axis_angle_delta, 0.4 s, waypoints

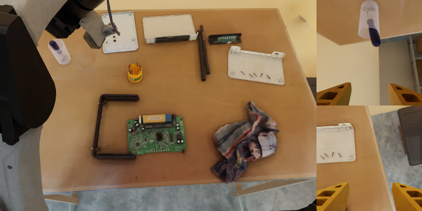R 345 -387 166, 36 -12 -92, -25 -97 2, 50. L 468 262 170, 25 67 -70, -94 35 0, 41. Camera 43 53 562, 44 -4 -90, -5 -100 2

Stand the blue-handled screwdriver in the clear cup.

right gripper: 5.0
left position: 0.3 0.0 0.1; rotation: -0.33 -0.88 0.35 0.7; gripper: 4.2
